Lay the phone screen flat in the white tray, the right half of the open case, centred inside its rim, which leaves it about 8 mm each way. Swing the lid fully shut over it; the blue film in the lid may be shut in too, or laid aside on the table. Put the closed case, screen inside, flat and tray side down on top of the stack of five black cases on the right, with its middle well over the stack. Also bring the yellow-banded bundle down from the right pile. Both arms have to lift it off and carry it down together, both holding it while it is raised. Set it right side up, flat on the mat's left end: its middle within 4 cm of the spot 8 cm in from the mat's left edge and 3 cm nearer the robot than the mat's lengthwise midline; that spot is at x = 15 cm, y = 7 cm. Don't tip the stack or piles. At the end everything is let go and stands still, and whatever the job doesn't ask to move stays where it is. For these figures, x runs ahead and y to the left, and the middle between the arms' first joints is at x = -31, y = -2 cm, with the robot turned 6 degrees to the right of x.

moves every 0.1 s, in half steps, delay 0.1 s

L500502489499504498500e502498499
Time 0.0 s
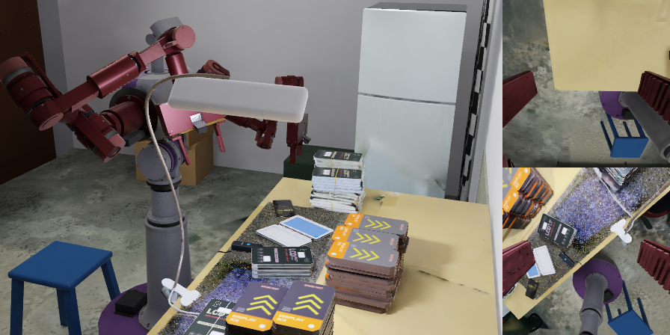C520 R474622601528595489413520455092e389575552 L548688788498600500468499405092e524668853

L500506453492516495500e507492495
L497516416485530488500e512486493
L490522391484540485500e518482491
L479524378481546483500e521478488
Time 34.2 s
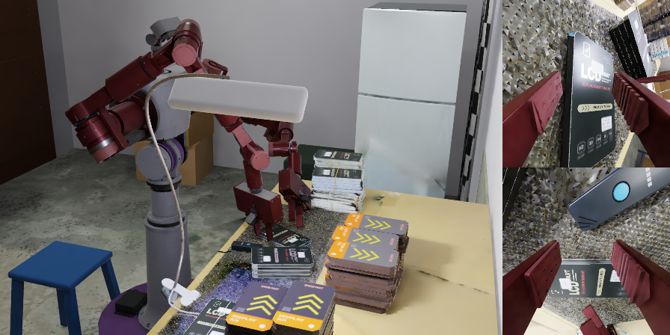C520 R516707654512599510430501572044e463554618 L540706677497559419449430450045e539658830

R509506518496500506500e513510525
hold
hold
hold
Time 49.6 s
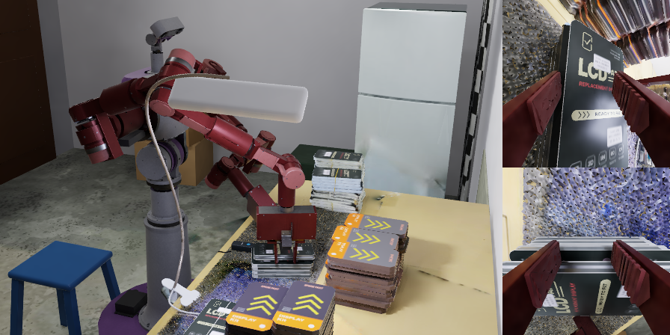C520 R528702606501599510400501498044e455574578 L530697629560559446504431428045e515662755

R499506504 L501502496
R499504504 L499502496
R499504504 L498502494
R502504506 L498504494e507486495
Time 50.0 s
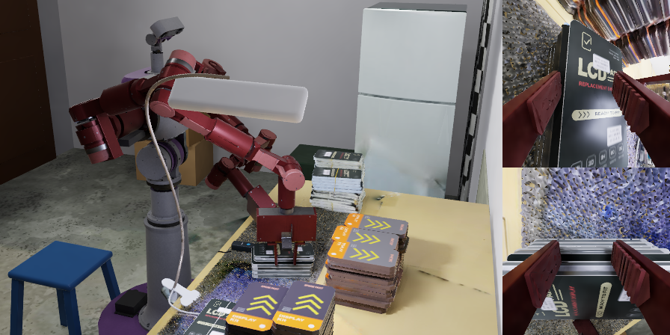C520 R528703605501599510400501498044e455575578 L530697629560559446503431428045e516660755

R499504504 L498504494498498501500e507484495
R499506504 L499504496
R500504506500496500500 L499502496
R500504506 L499504496
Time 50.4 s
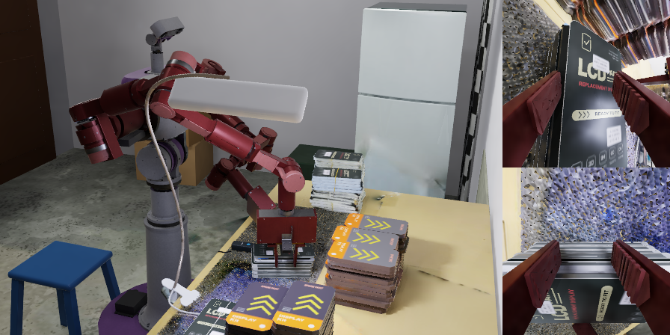C520 R528703605501600510400501498044e456575577 L530697628561558446503430428045e516658754

R500502506 L499502496
R498500507 L499500496
R498502507 L499500496
R498502507 L499500496
R498500507
R498500507
R500502506
R500502506
R498500507
R498500507
R498502507
R498500507
R498500507
R500500500 L498500507
R499500492 L499500520
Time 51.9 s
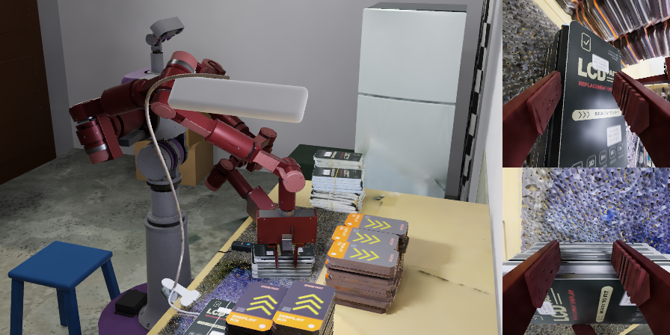C520 R528704605501600510400501497044e456576577 L530697628561558445503430429045e517659755

R498500490 L500500523
R500500487 L500500523
R500500489 L502500516
R500488494 L502488512
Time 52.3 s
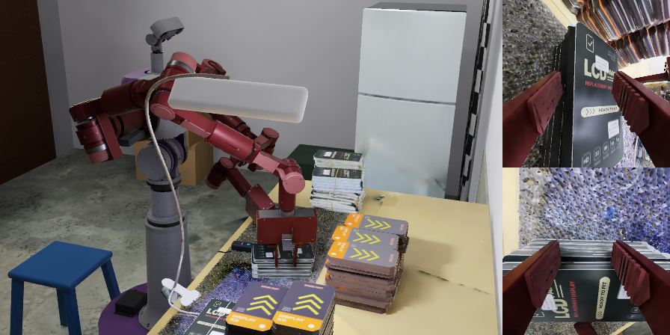C520 R528704605500599512400501495044e455576577 L529697631560558445503429429045e518660757

R501478496 L502478510
R501472496 L503474509
R501480497 L502482506
R501480496 L502482506
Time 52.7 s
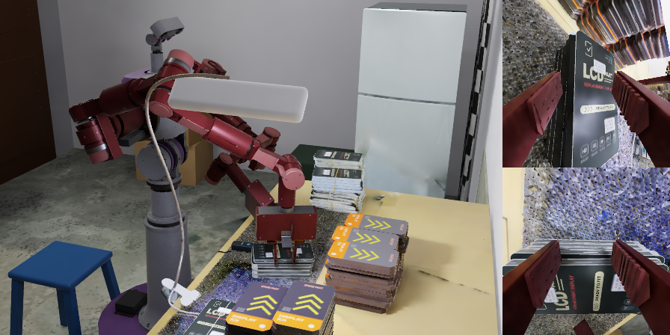C520 R527700604500599512400500495044e454574576 L529694633560558445503429429045e520659758

R501476496 L501478508e516480503
R501472496 L502474510e518478502
R501480497 L505480507
R501490497 L503492503
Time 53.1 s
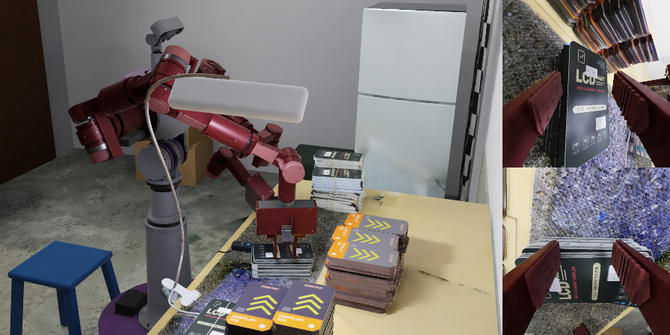C520 R527695603500599511400500495044e452572576 L529689635560558444503429429045e522656759

hold
hold
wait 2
L508500504e503500503
L526500514506498500500e506498506
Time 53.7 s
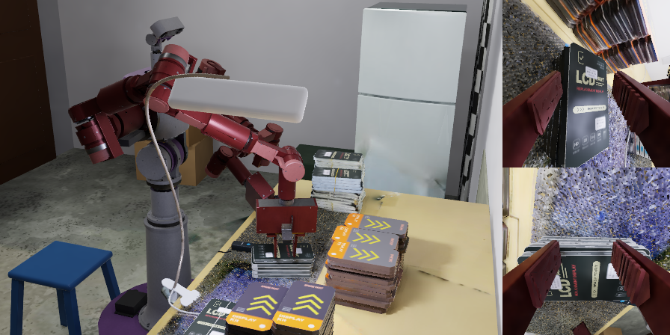C520 R527695603500599512400500495044e452572576 L529689635560558445503429429045e523655759

L553500528513494500500e512494510
L576500540517492500500e519492517
L594500555522492503500e523490523
L606500568527492505500e527488528
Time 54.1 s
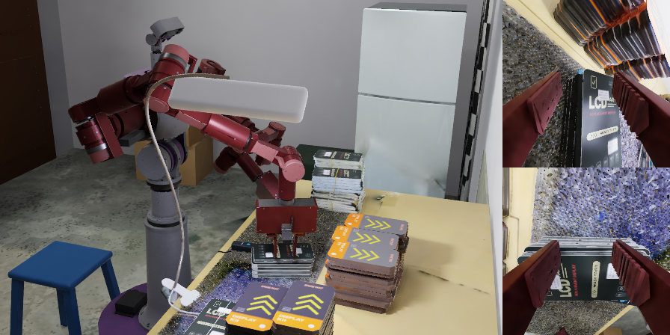C520 R527695603500599512400500495044e452572576 L543689643561565455506439421045e526654763

L610496581531494508500e531484531
L609494590530496512500e533482537
L606492598529498515500e534480541
L599490602528500519500e534478541
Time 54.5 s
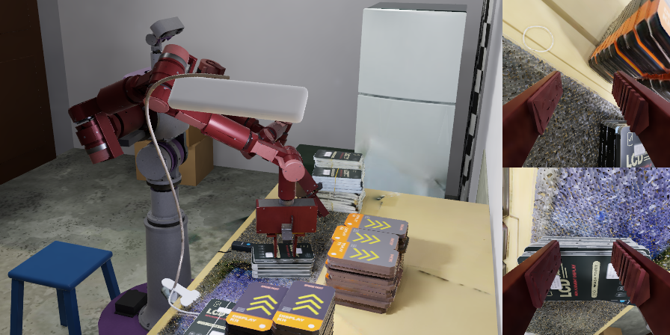C520 R527695603500599512400500495044e452572576 L566688662556578473512460409045e533651770

L587484605527504522500e532478542
L573480601524510525500e531478544
L560476595518512527500e529478545
L550472590512514528500e527478545
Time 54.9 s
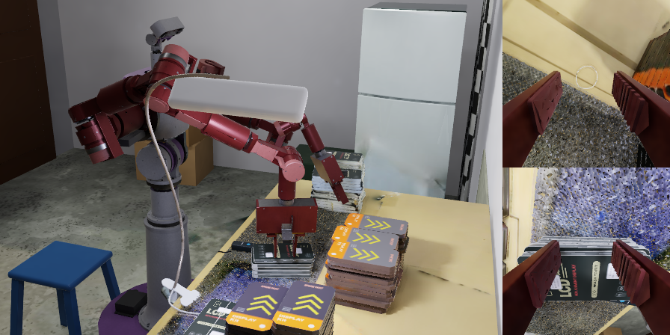C520 R527695603500599512400500495044e452572576 L580685681542589484511478403045e538647778

L538468582508518527500e525480544
L529466573503518525500e521482539
L521468563499518522500e517484536
L515470552499516520500e513486531
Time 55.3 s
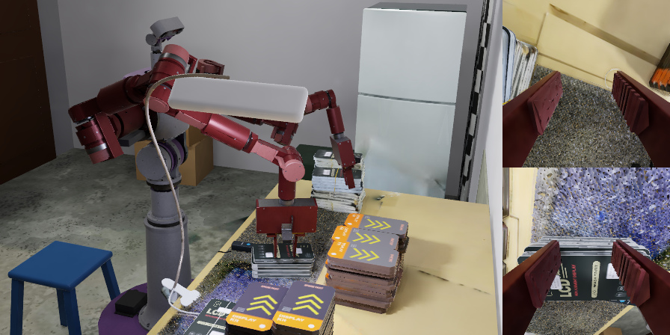C520 R527695603500599512400500495044e452572576 L588678699520597484499484401045e543643787

L508472540497514516500e511486524
L506478528497510510500e509492518
L504488518498506505500e504496511
L500496506e501498504
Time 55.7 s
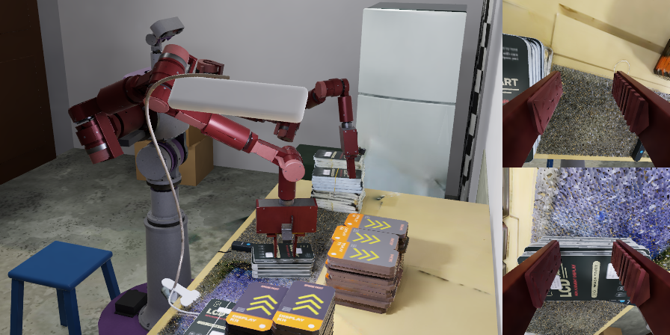C520 R527695603500599512400500495044e452572576 L589674705511598482492482402045e545641791

hold
hold
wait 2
L508502505503502501500e501494497
L528510519508504504500e503484490
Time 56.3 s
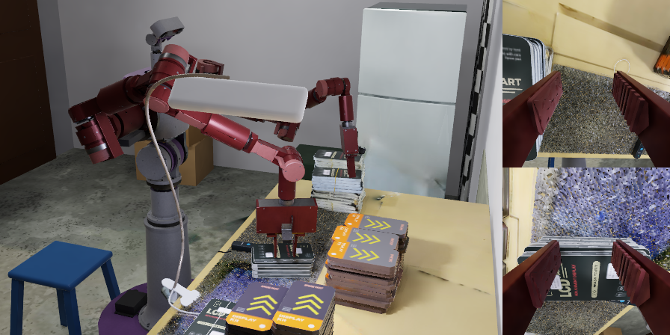C520 R527695603500599512400500495044e452572576 L590674706509598482492482402045e545639791

L548516538515506505500e503472484
L560518555519508510500e503460478
L564516566519508512500e503454473
L560510572517508513500e502454476
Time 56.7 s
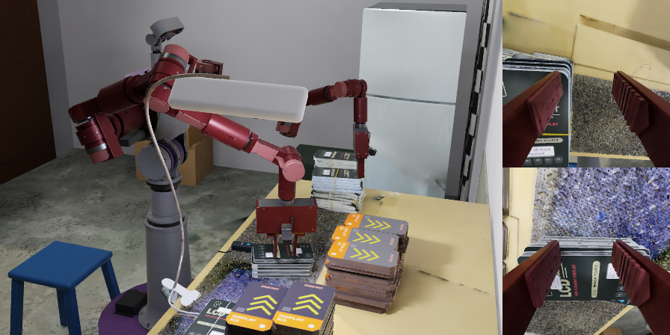C520 R527695603500599512400500495044e452572576 L602678717502600494486494401045e546633788

L549504570513508512500e501456478
L534498558508504510500e501466485
L519496536505502507500e499478492
L507498514e500490494
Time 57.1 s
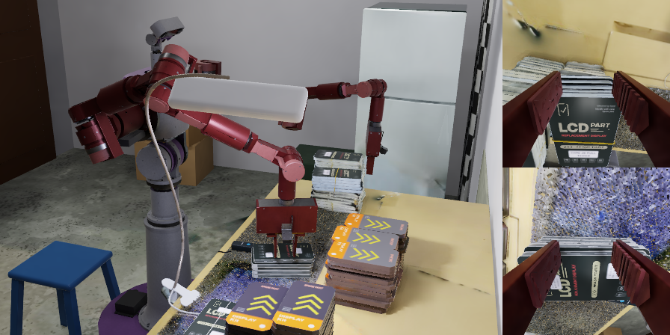C520 R527695603500599512400500495044e452572576 L610678730494600501483500402045e546626784

hold
hold
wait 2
R519500536501488496500e515504512
R570498634499458479500e548510544
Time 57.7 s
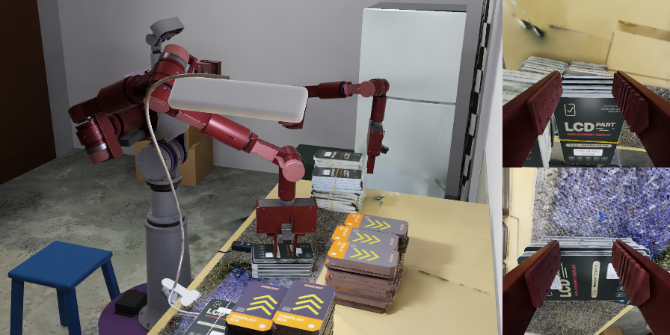C520 R528694604501599512400501492044e455572579 L610678730494600501482500402045e546625784

R610488762500426460500e583520587
R570490692501448474500e557514562
R552480736506440470500e560520578
R548460842511416454500e574530611
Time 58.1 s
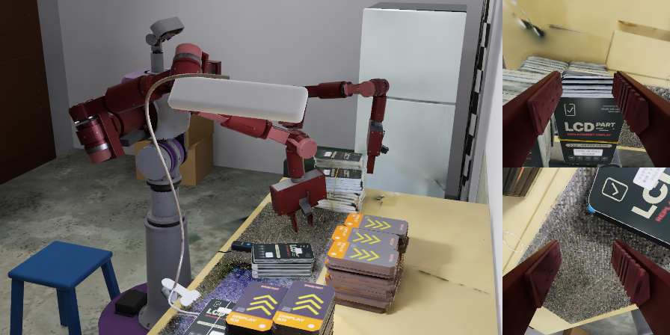C520 R548691649519597516417525450044e466575592 L610678730494600501482500402045e546625784

R518468753511444471500e550520580
R491470697511458477500e534518564
R490468676511460477500e527516556
R486478607509478488500e515508535
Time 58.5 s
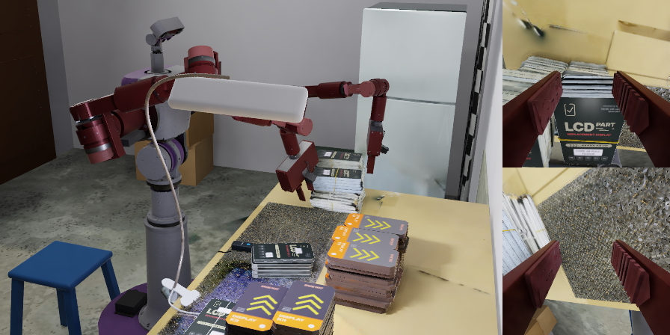C520 R547683704529589536451546426044e475579606 L610678730494600501482500402045e546625784

R495498517
R502500499
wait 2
R511496543500488494500e513516523
R533488637503464480500e537552572
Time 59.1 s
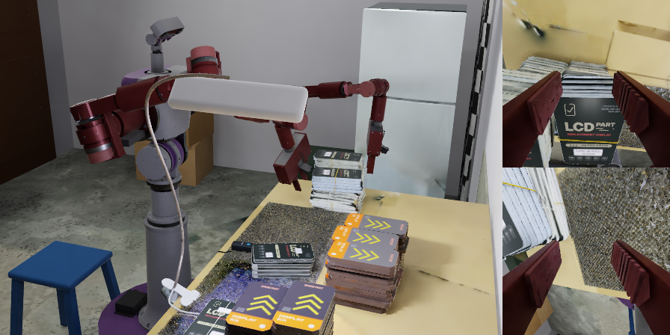C520 R549683706530588536455546423044e478583614 L610678730494600501482500402045e546625784

R537480708506448470500e548580608
R519482674506460476500e534570594
R503492580504484492500e514532544
R496500518
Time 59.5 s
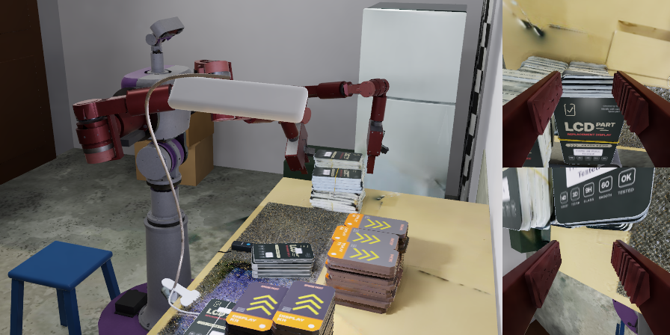C520 R554679740531582548486554417044e484593627 L610678730494600501482500402045e546625784

hold
hold
hold
R504510501 L497512497
R506520500 L494524496
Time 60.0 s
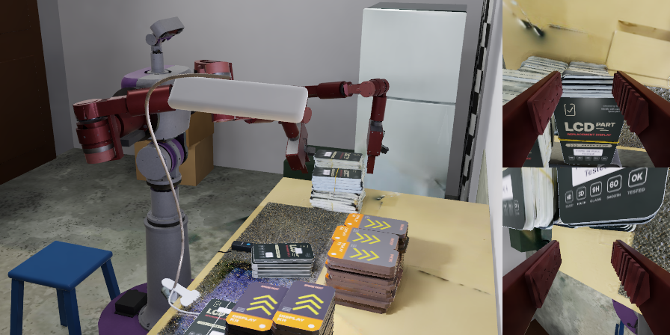C520 R554679739531582548485554417044e484594628 L610678730494600501482500402045e546626784

R506524500 L492528496500502500500
R503516501 L496516499
R503514501 L498516501
R504518501e505530496 L500522500
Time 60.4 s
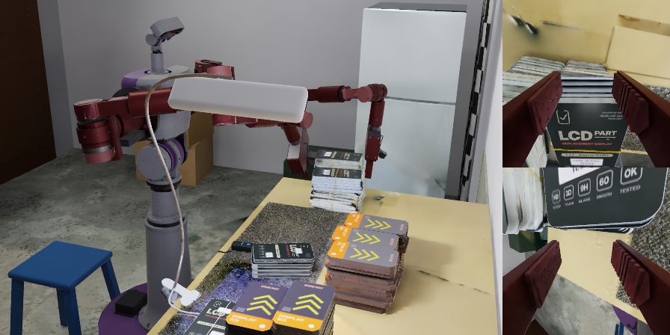C520 R555683739531582548485554417044e485597628 L609682729494600501481500402045e546629785

R506520500e506536494 L500524500
R504516501 L498520501
R504514499 L498518501
R504514499 L500518500
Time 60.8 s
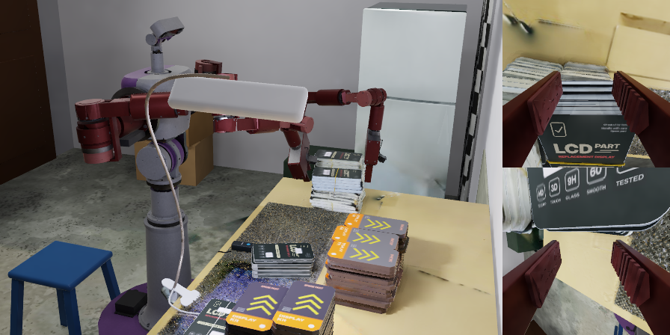C520 R556687739531582548485554417044e486602628 L608687729494600501481500402045e546631785

R504512501 L500516500
R504512501 L500514500
R504510499e502528495 L498512501
R504508499e502530493 L498510501
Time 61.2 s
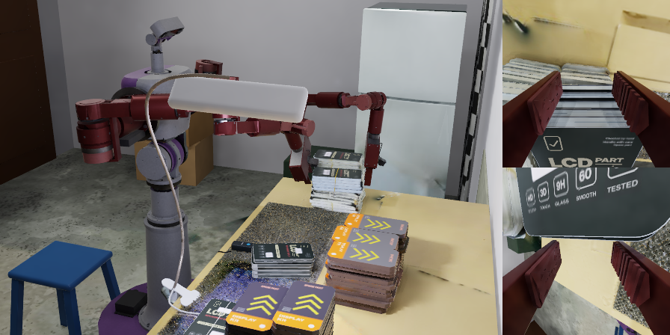C520 R557690739531582548486553417044e486604628 L608690729494600501481500402045e545633786

R503506501 L500508500
R506504498 L498504501
R508500497 L494502500
R506500498 L494502500
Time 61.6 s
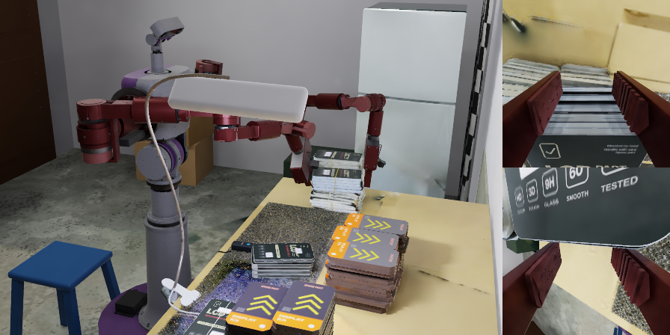C520 R558691738531582548485554417044e486608627 L608691728494600501481500402045e545634786

R506500498 L494500500
R506500498e501520497 L494500500
R506500498e501522496 L496502501
R506500498 L496500501
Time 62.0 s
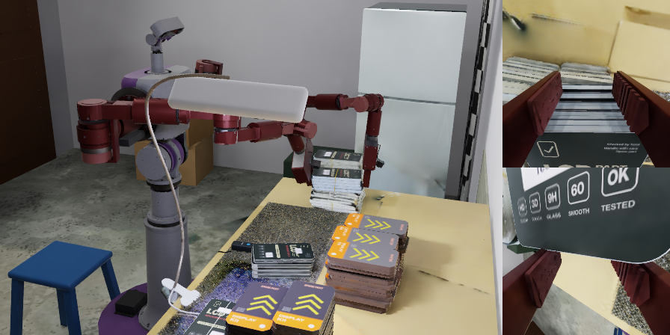C520 R559691738531582548485554417044e486609627 L607691729495600501481501402045e546635787

R504500501 L496500499
R504500499 L496500501
R506500498 L494500500
R506500498 L494500500
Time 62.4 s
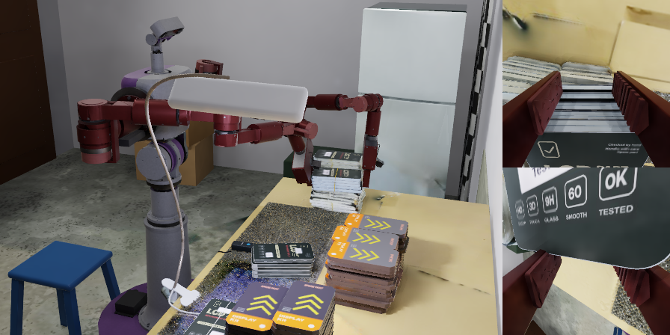C520 R559691738530582548486554417044e486611627 L607691729496600501482501402045e546635788

R506500498e501516497 L496502501
R506500498e501520496 L494502502
R507500495 L494500500
R508500497 L494500500
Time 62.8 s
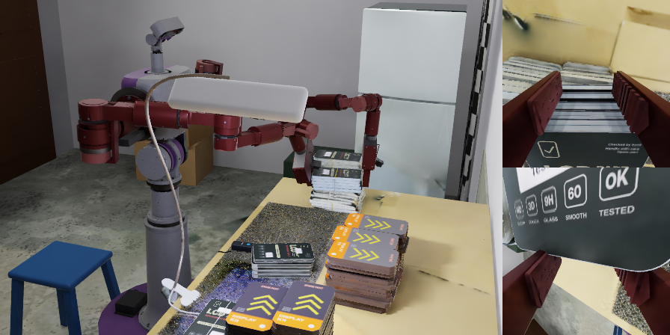C520 R559691739529582549485554417044e487613627 L607691730496600501482501402045e546636789

R508500497 L492500501
R507500495 L492500501
R508500497 L494502502
R506500498 L494502502
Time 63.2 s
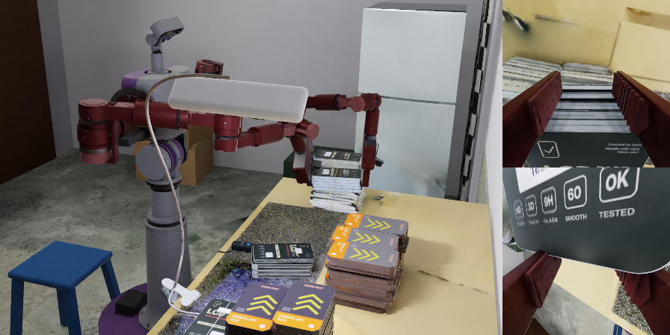C520 R559691739529583549485554417044e487614627 L607691730497600501481501402045e546636790

R506500498 L494502500
R506498498 L494502500
R506498498 L496500501
R505500496 L496500499
R505500496 L494500500
R506498498 L494500500
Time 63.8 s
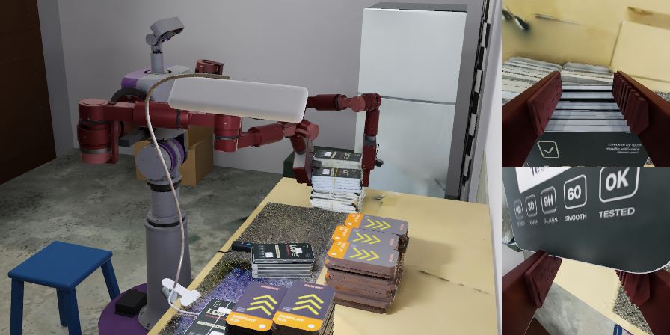C520 R559691739528582549485554417044e487614627 L607691730497600501481501402045e546636790

R506498498 L496500499
R505500496 L494502500
R505500496 L494502500
R506498498 L496500499
R508498497 L496500499
R506498498 L494502500
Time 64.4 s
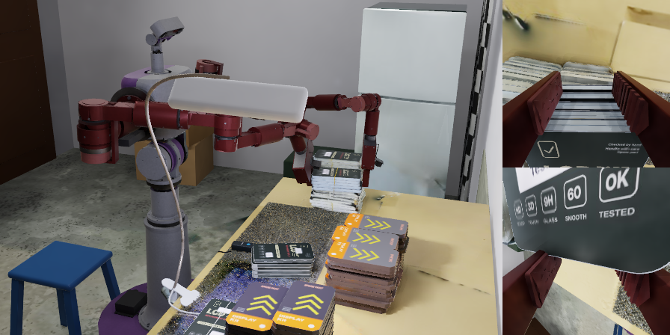C520 R559691739528582549485554417044e487614627 L607691730497600501481501402045e546636790

R506500498 L494502502
R505500496 L496500501
R505498496 L496500499
R505488492 L494490496
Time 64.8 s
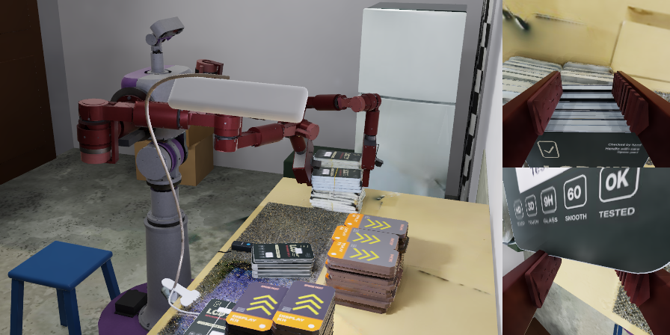C520 R559691739528582549485554417044e487613627 L607691730497600501481501402045e546636790

R504476488 L493478492
R505472485 L491474488
R505472485 L494474489
R505484492 L495484493
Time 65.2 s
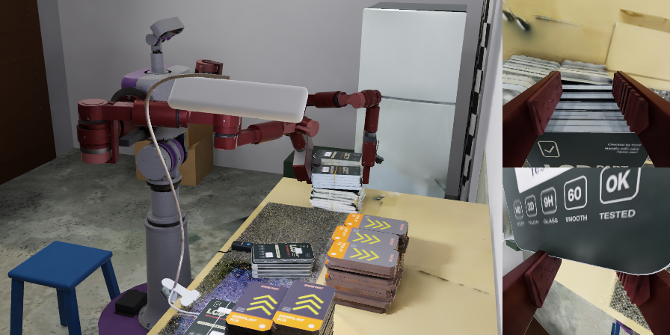C520 R558687737528583548486553417044e486612625 L606686728497600501482501402045e546634788

R505494496 L495496498
R505498496 L494500502
R506498498 L494500502
R506498498 L496502499
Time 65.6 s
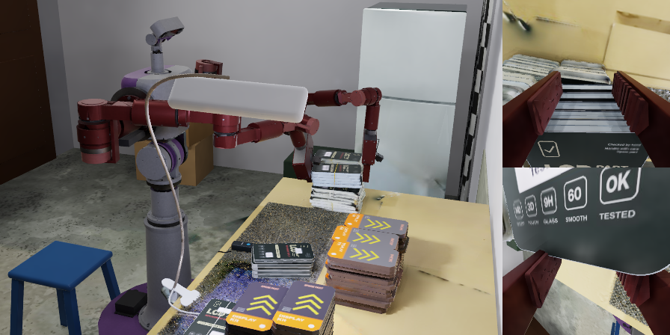C520 R558686736528583548486553417044e486611625 L606685727497600501482501402045e546633788

R507498495 L496502499
R507500495 L494500502
R506500498 L494500502
R506498498 L496502499
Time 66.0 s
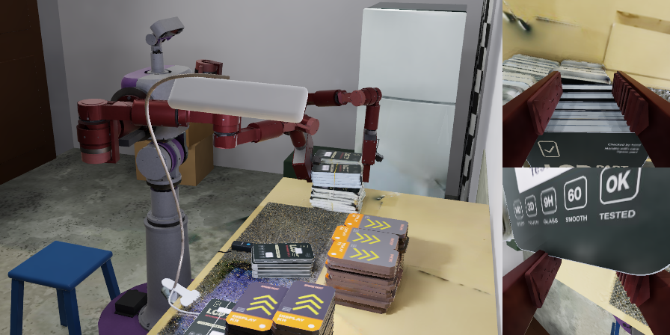C520 R558686736528583548486553417044e486611625 L606685727497600501482501402045e546633788

R505498496 L496502499
R505498496 L494500502
R508498497 L496500501
R508498497 L496500499
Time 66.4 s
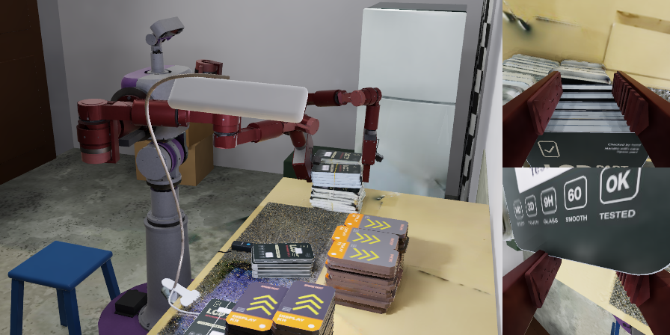C520 R558686736528583548486553417044e486611625 L606685727497600501482501402045e546633788

R506498498 L496500499
R506500498 L494502502
R507500495 L494502502
R505498496 L496500499
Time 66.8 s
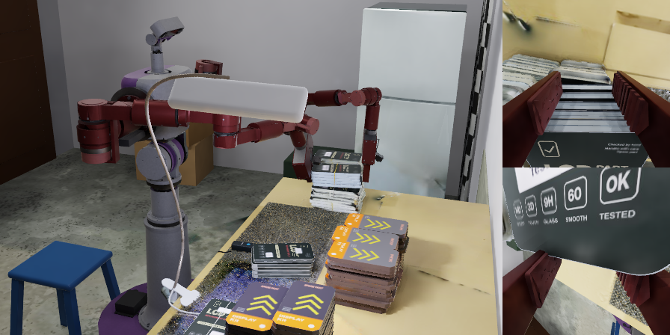C520 R558686736528583548486553417044e486611625 L606685727497600501482501402045e546633788

R506498498 L496500499
R508498497 L496500499
R507498495 L496500501
R505500496 L494500502
R497500491 L485502493
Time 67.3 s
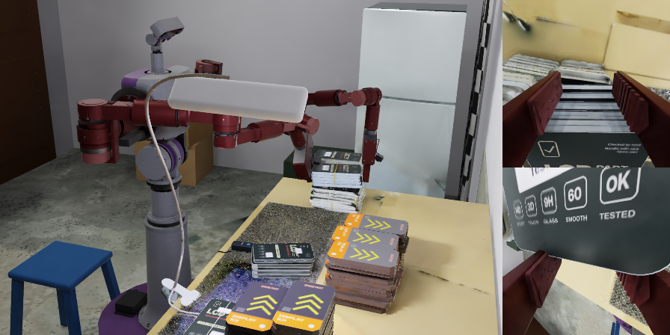C520 R558686736528583548486553417044e486610624 L606685727497600501482501402045e546633787

R486498486499504498500 L476502487
R484498485 L473502484501502502500
R486498484 L473502484
R485500482500504500500 L473502484500502500500
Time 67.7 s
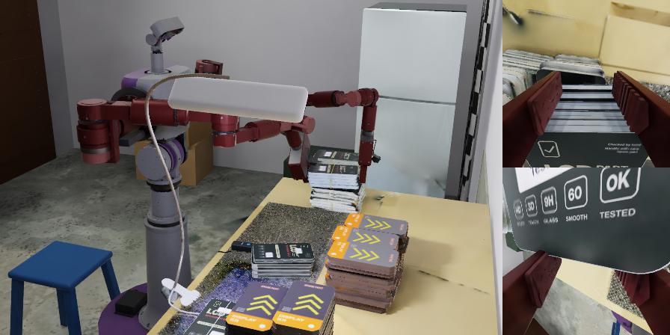C520 R554686734529583548485553417044e485609621 L602685724497600501480501402045e546635787

R483500483 L471502485
R484498485e495500474 L471502485501502502500
R486498484501504497500e495502474 L473502484
R486500484 L473502484
